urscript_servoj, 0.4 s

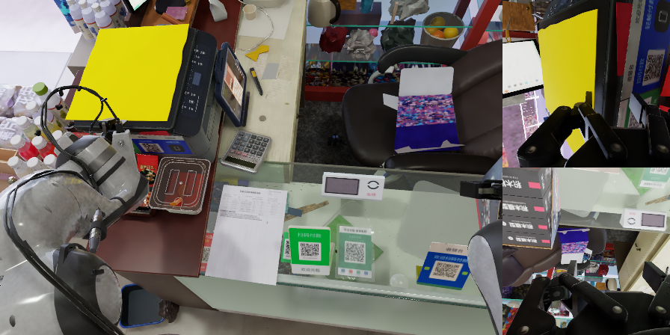R joints -4 -63 -6 -161 -3 127 -8, 349 -362 385, 49 -2 -87, 2 100 -2, 89. L joints 7 -6 10 -139 -115 161 37, 569 482 261, 84 -5 -54, -54 2 -84, 54. Camera 4 8 1104, 47 12 -87, 6 -99 -11
servoj([-0.0749, -1.1075, -0.1045, -2.8121, -0.0548, 2.2174, -0.1313]) # right
rq_move(0) # right
servoj([0.1306, -0.1004, 0.1797, -2.4191, -2.0134, 2.8065, 0.6506]) # left
rq_move(99) # left

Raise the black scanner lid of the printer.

servoj([0.1427, -0.0823, 0.1654, -2.4027, -2.0044, 2.8218, 0.6467]) # left
rq_move(100) # left
